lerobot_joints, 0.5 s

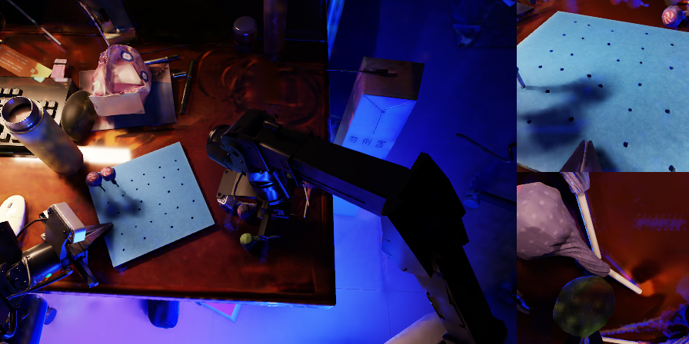R joints 21 128 105 -79 4 -22, 359 -173 24, -19 -16 -97, 71 -71 -2, 2. L joints -4 138 94 -17 64 59, 497 122 17, 17 -91 -37, -98 -19 1, 0. Camera 158 -3 766, 36 -21 -91, -51 -86 0
{"right_j1.pos": 20.8, "right_j2.pos": 127.6, "right_j3.pos": 104.9, "right_j4.pos": -78.6, "right_j5.pos": 4.5, "right_j6.pos": -22.1, "right_grip.pos": 3, "left_j1.pos": -3.8, "left_j2.pos": 137.9, "left_j3.pos": 94.4, "left_j4.pos": -17.2, "left_j5.pos": 63.7, "left_j6.pos": 59.4, "left_grip.pos": 0}

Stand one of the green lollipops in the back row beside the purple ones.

{"right_j1.pos": 20.9, "right_j2.pos": 127.2, "right_j3.pos": 113.7, "right_j4.pos": -87.2, "right_j5.pos": 4.0, "right_j6.pos": -21.7, "right_grip.pos": 0, "left_j1.pos": -3.8, "left_j2.pos": 138.0, "left_j3.pos": 94.3, "left_j4.pos": -18.2, "left_j5.pos": 62.9, "left_j6.pos": 59.6, "left_grip.pos": 0}
